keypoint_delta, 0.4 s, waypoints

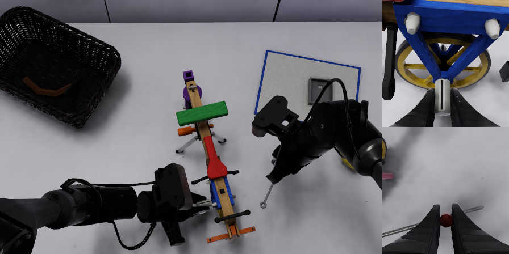R 166 825 294, -23 97 7, 66 10 75, 9. L 17 881 225, 81 57 17, 24 -4 -97, 14. Camera 931, 0 92 40, 100 0 0

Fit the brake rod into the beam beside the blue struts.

R486496466475487481451488473 L500500500497501513504499487
